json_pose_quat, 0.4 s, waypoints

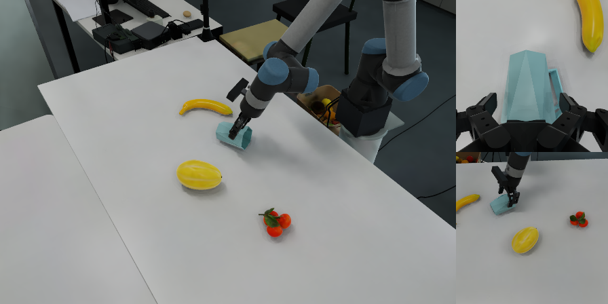R 564 14 66, 23 -32 -92, -81 -58 0, 85. Camera 1035 926 955, -31 -65 -70, -90 43 0
{"arm": {"position": [0.564, 0.014, 0.066], "rotation": [0.090, 0.871, -0.449, 0.176], "gripper": 0.085}}

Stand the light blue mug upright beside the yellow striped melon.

{"arm": {"position": [0.572, 0.003, 0.037], "rotation": [0.089, 0.871, -0.450, 0.177]}}
